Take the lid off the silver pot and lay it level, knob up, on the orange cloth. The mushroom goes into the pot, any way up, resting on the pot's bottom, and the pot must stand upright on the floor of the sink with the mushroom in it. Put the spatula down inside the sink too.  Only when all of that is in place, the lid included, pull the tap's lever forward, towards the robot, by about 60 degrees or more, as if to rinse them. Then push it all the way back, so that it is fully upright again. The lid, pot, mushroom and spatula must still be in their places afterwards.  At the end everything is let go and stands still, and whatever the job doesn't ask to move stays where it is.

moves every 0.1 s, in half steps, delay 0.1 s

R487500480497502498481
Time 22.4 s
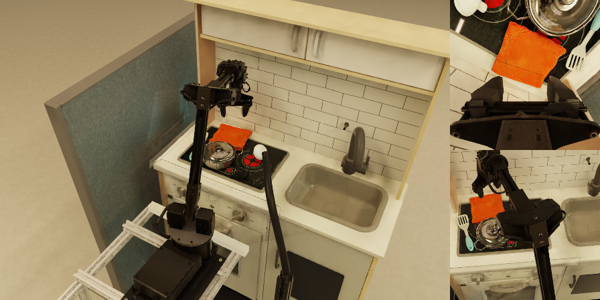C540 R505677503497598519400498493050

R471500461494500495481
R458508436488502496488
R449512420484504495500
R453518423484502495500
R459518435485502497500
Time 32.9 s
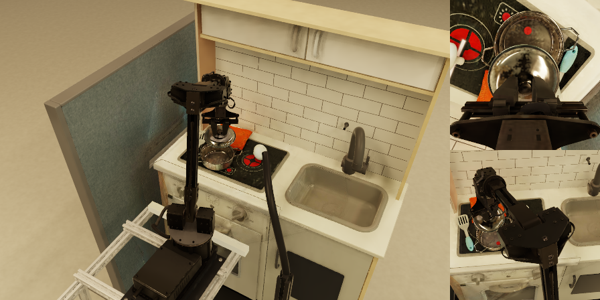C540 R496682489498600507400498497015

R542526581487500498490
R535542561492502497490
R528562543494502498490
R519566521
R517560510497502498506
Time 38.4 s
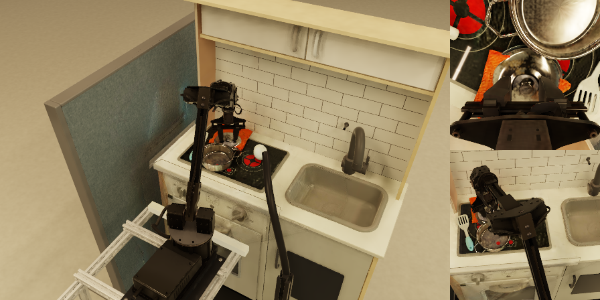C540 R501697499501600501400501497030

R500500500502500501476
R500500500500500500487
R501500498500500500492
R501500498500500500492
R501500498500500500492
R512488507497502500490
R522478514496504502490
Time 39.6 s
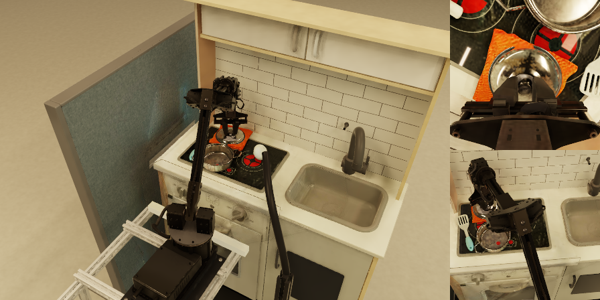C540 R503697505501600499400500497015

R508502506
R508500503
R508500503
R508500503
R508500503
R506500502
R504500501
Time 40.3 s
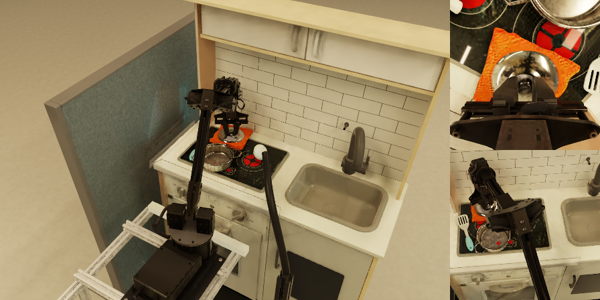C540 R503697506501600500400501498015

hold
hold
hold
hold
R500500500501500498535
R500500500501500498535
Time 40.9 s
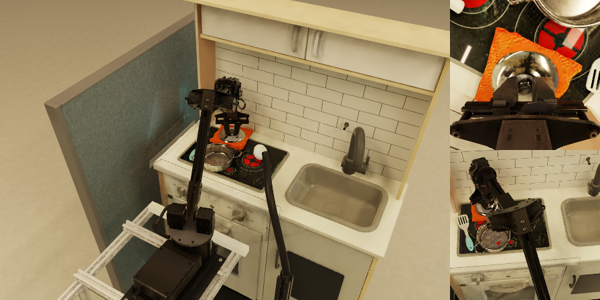C540 R504697506501600501400501498019

R502470497501500498527
R502438497500500500508
R518432476
R537432460504502498500
R564454433505502496500
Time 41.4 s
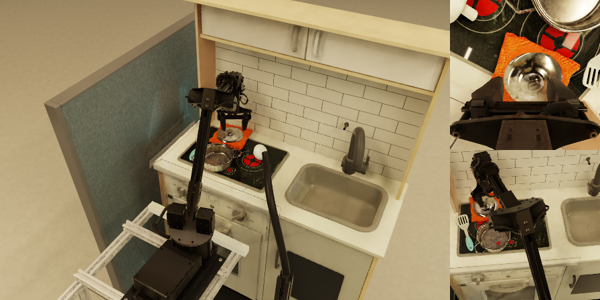C540 R506690504501600500400501499049

R584478413505502496500
R581490413
R573490422501506498500
R550498445
R535506463
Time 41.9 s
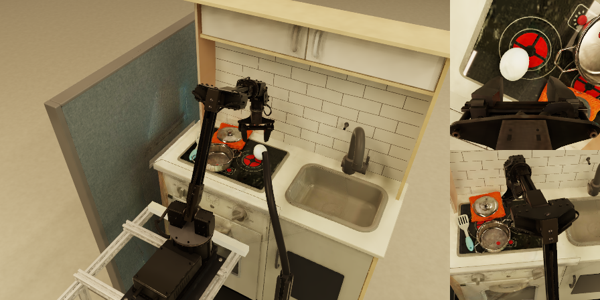C540 R521689486501600500400501500049

R516504482
R506498492
R501492498
R498492499
R500492500
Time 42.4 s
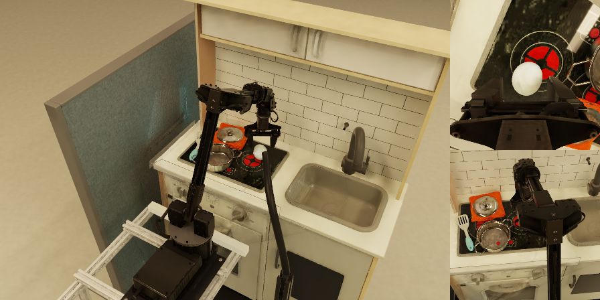C540 R525690483501600500400501501049

R500494500
hold
hold
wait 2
R496526499500500503500
R493550500499500504500
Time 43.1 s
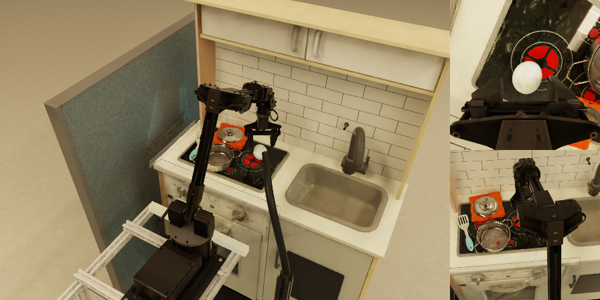C540 R525690483502600501400502500049

R492556497496502505500
R495554496
R495540496
R496528499
R496518499
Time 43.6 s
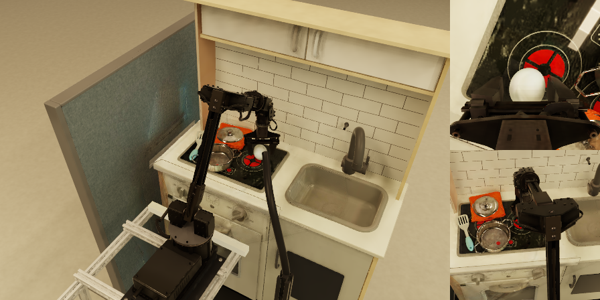C540 R525698483502600502400502500049

R496512499
R497508500
R496510499
R496508499
R497506500
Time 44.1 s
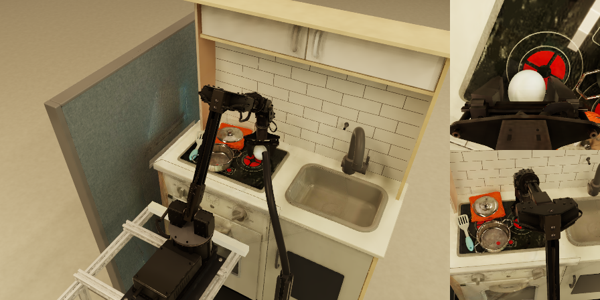C540 R524699483501600501400501500049

hold
hold
hold
hold
R500500500500500500475
R500500500500500500475
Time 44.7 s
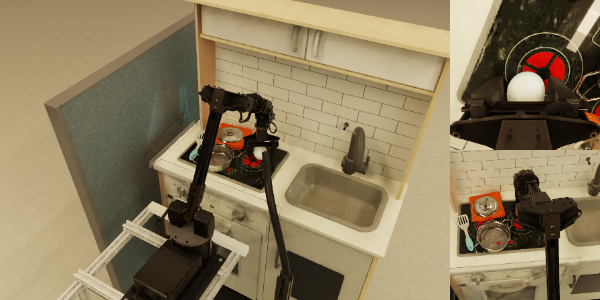C540 R524700483500600501400500501044

R500500500500500500485
R500500500502500501487
R500498500503500500487
R500498500500500500487
R491468506501496498490
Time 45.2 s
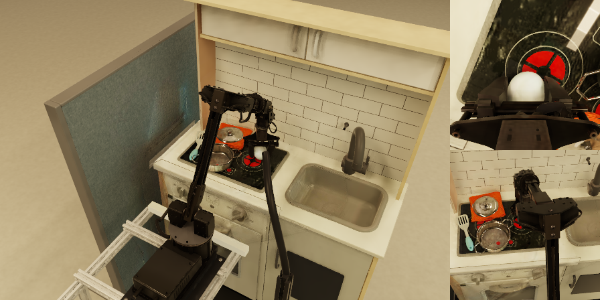C540 R524700483500600502400500501039

R483436513504492498490
R458424506503512500490
R438422496503534500490
R402446495504558498490
R376474486503574500490
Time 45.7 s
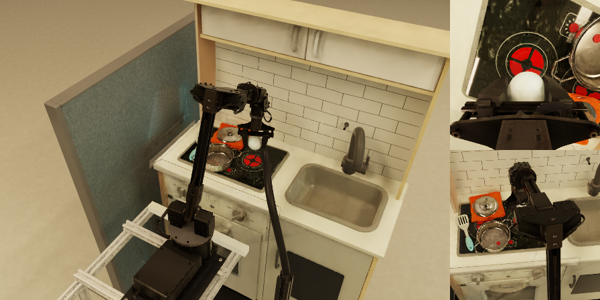C540 R517689481500600501402499521039

R379490485503568500490
R390498488503556500490
R422504492503538500490
R446508495503522500490
R474504498503510500490
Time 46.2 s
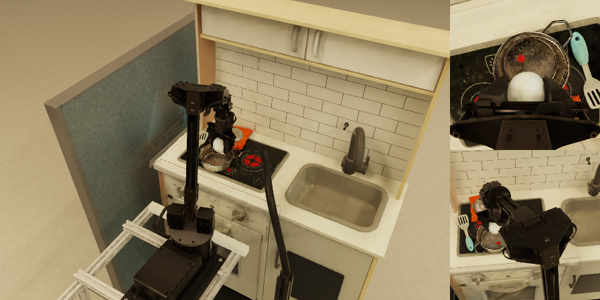C540 R495689478500600501427499569039

R487498500
R496494502
R496494502
R496494502
R496494502
R497496500
R499496502
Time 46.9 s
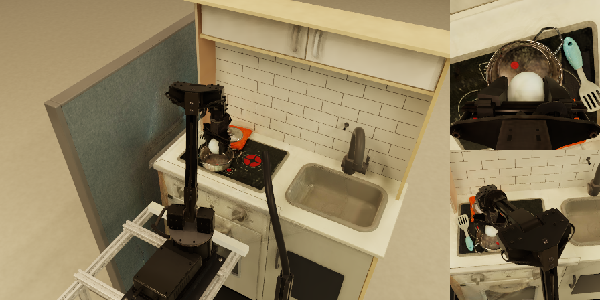C540 R493690478500600502429499570039

hold
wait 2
R500524497497502500490
R498548496494502501490
R500554493
R499552492494500501490
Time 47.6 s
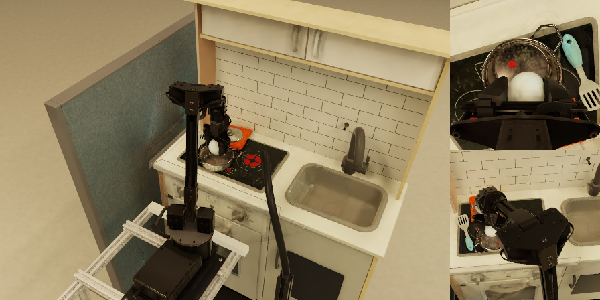C540 R493693479500600503430498571039

R499536494
R498524496
R498514496
R498510496
R500508497
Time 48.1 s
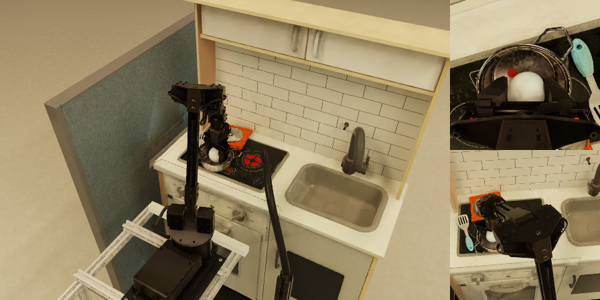C540 R493698478500600502430499571039

R500508497
R498508499
R500508497
R500506497
hold
hold
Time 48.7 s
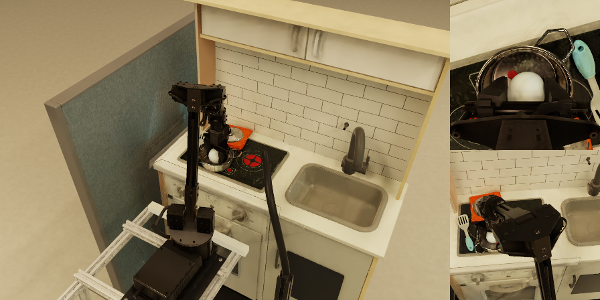C540 R493699478500600502430499571039

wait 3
R500500500500500500514
R500500500500500500505
R499470504503500500500
R500442507506500499500
R506420505506504499500
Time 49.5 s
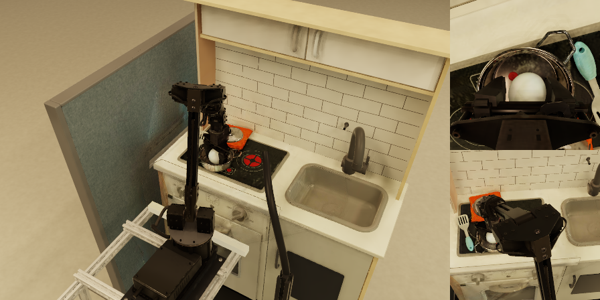C540 R492698477500600500430500571043

R514404505507506500500
R531426488512512491500
R544454470516518482500
R544490458514520481500
R543514455512522484500
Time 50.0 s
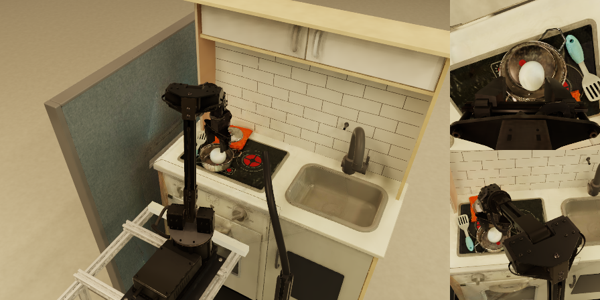C540 R495685474505600506435499576043

R530528470506514489500
R518534486501506496500
R511520496
R509510494
R510502497
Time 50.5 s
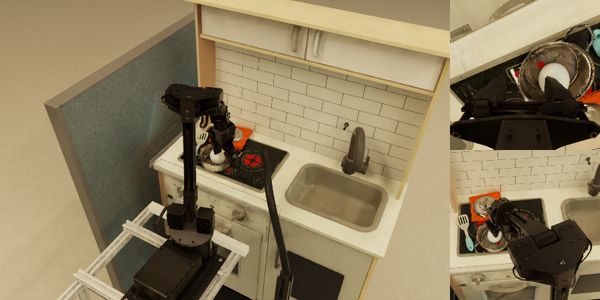C540 R498690469511599509440499580043

R508500499
R510500497
R510500497
R507500498
R506500499
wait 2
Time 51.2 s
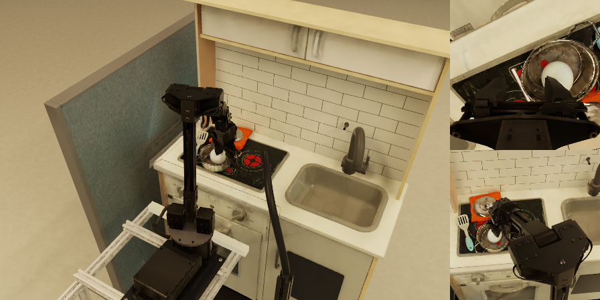C540 R499690469511599509441499581043

hold
hold
R500498500500500500477
R499498502500500500477
R500518500500500500487
R500538500
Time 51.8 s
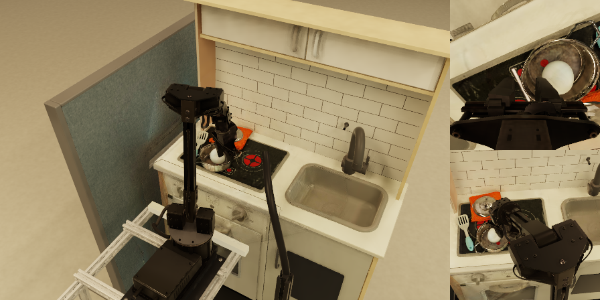C540 R499690469512599510441499581022

R500542497
R499538494
R500524497
R500516497
R500508500
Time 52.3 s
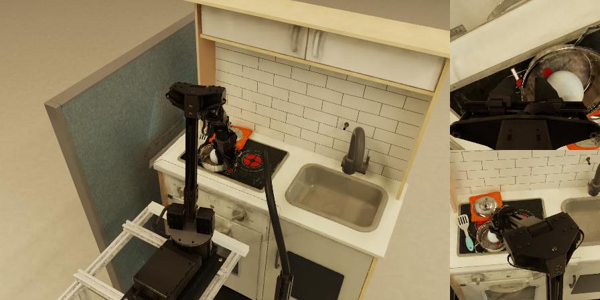C540 R499698469512599510441499581021

R500504500
hold
hold
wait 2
R500502500500500500479
R500500500500498500479
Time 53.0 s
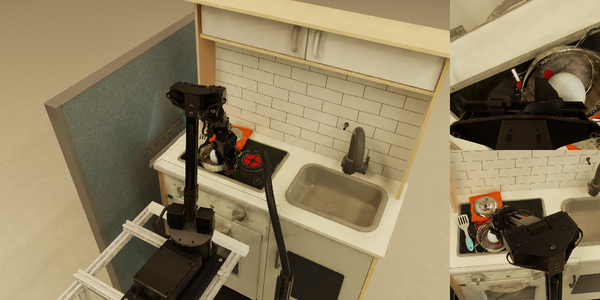C540 R499698469512599509441499581015

R498500499500500500491
R500500500500500500493
R500500500500500500493
R500500500500500500493
R506474502501502498493
R510448503502504497493
R532444494503504500493
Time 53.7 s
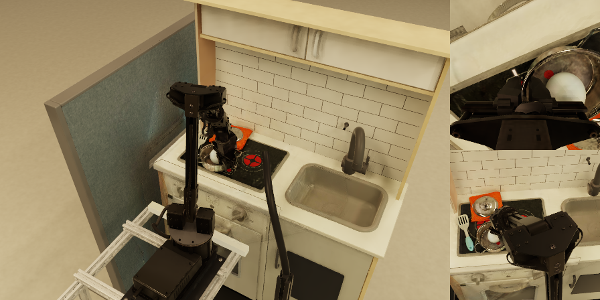C540 R500698468512599507441501581008

R551448488506502502493
R585466473506502502493
R606482461507504500493
R623494454506508499493
R628500451503508500493
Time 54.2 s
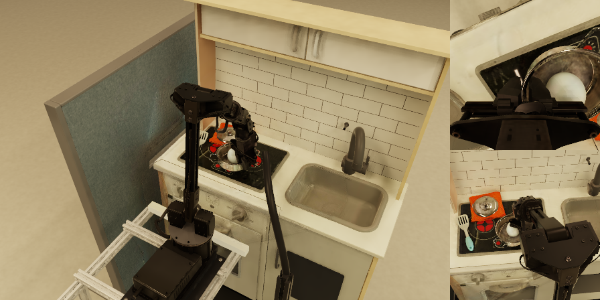C540 R515692461511599507438501579008

R626502447502508501493
R623502444500508503493
R622502443500506503493
R620502445502506504493
R621502448503506502493
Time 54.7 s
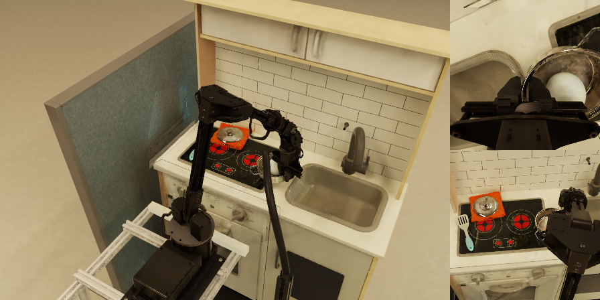C540 R542692450511599507436501577008

R619504446502506501493
R607510452502504501493
R594520460
R565548476503502500493
R544572488
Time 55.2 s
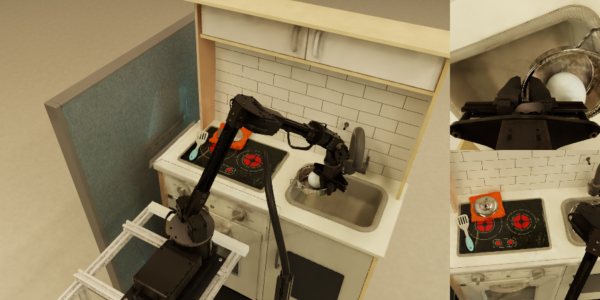C540 R566695441511599508436501577008

R523580499503500500493
R512578504
R502558511503498500493
R499544519503496500493
R501526518
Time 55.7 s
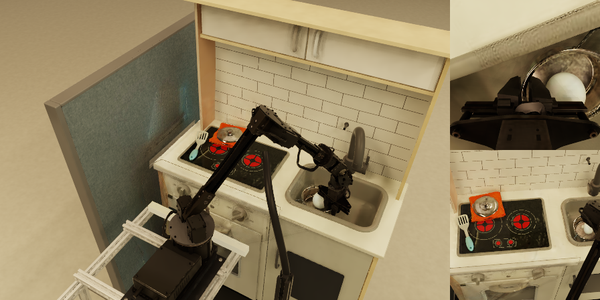C540 R570713439510599508436501577008

R503514517
R504504511
R503502510
R503500510
R502502507
R502502507
R504502508
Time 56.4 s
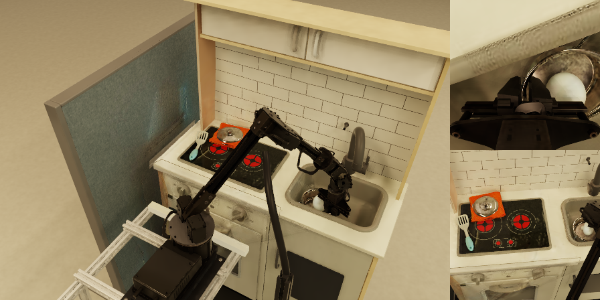C540 R571715440511599509436501577008

R502500507
R501500506
hold
hold
R499500502500500500518
R499500502501500498518
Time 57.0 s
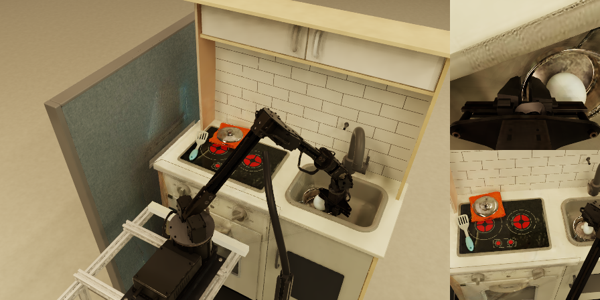C540 R571715440512599509436500577010

R500468503501498498514
R502432507
R490406510501496498500
R477388511498494496500
R447404528498488496500
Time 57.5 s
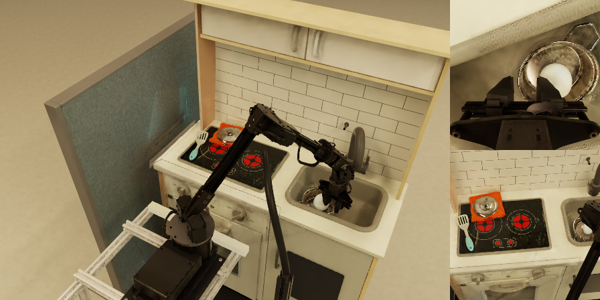C540 R570706442510599510435499576025

R416430540497484498500
R388460557496478499500
R377474566497474498500
R369482570498472499500
R366484570497472500500
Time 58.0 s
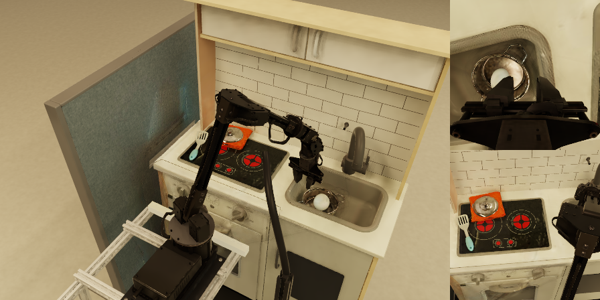C540 R548696452507599508425500566025

R364486563494472501500
R359488560493470502500
R360488561494468501500
R361486564496468499500
R362492559494470501500
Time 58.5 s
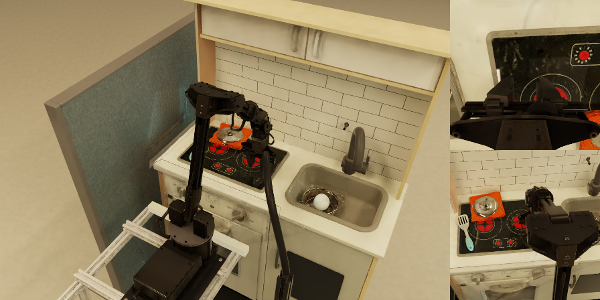C540 R518695466504600505414501551025

R361498557493470502500
R367496559494472501500
R368496557494474501500
R386498547496476499500
R402500542497478498500
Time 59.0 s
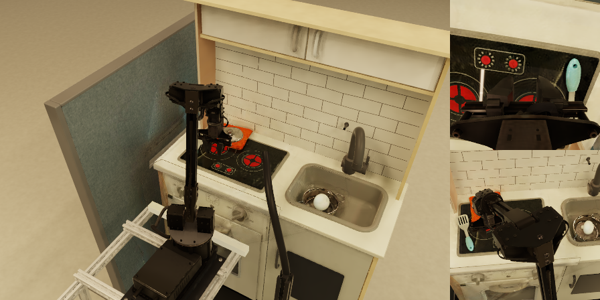C540 R489693480501600501406500534025

R430506528497488500500
R447512518498494503500
R474508505
R490500500
R498496499
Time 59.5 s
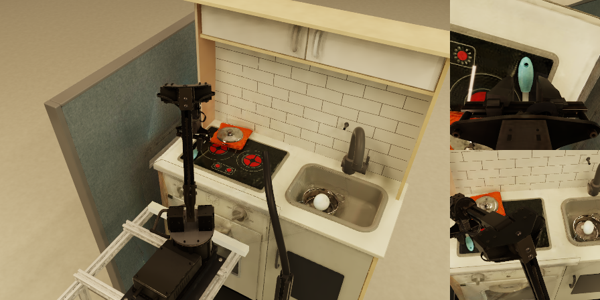C540 R476695486500600500403501525025

R500494500
R498496499
hold
R500496500
hold
hold
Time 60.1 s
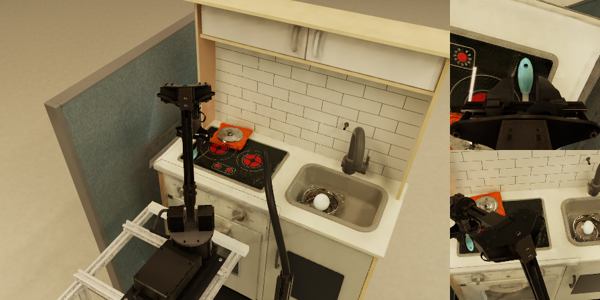C540 R476695485500600499403501526025

hold
R500520500502500501509
R499544502503500500509
R503544500501500498506
R504536495
R502522494
R502512494
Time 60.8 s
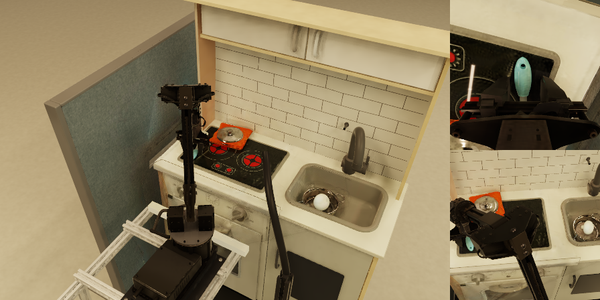C540 R476700487500600502404499527034

R502508494
R501508496
R502508497
R502506497
R502504497
R502504497
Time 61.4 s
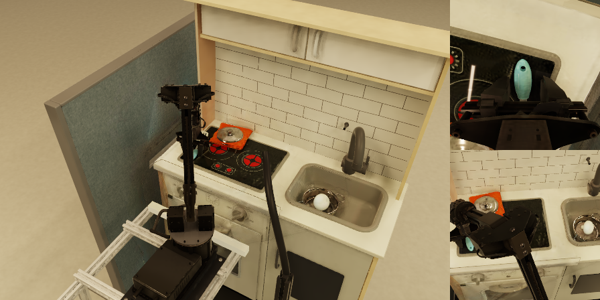C540 R476701486500600501404500527034

hold
hold
hold
hold
R500500500500500500466
R500500500500500500466
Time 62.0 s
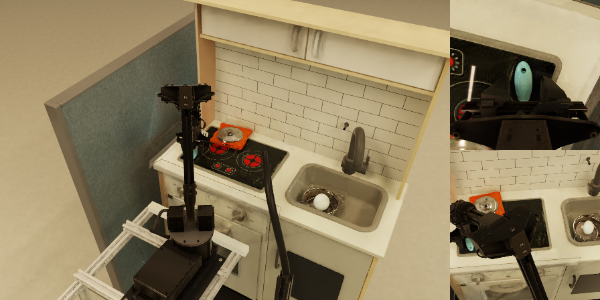C540 R476701486500600501404500527028

R500500500500500500479
R500500500500500500483
R500500500500500500483
R499500502502500501483
R509470504503502500490
R521442508504504498490
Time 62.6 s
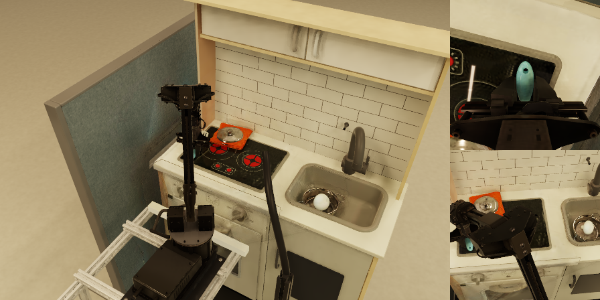C540 R476701486500600501404500527018

R540438493501506498490
R555440479503508500490
R590460462504516498490
R617480450505520496490
R631490440504524498490
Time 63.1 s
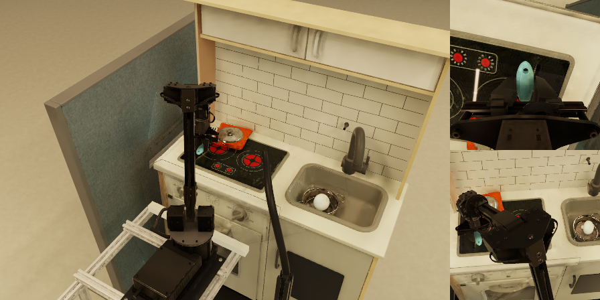C540 R485693480500600500405500532018

R636490437502524497490
R637490432501526498490
R637492429501526498490
R636494431503530500490
R636498434504532501490
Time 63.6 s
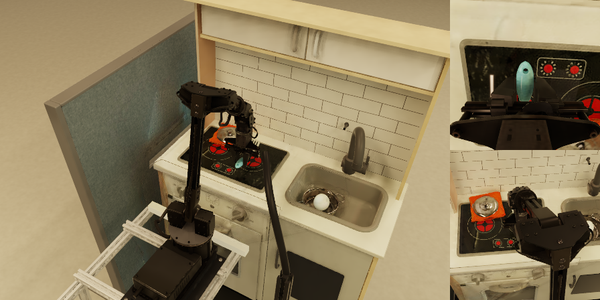C540 R513693466501600500411501546018

R631500427500532503490
R627500420498530503490
R627500422500528503490
R627500422500528503490
R627500422500530503490
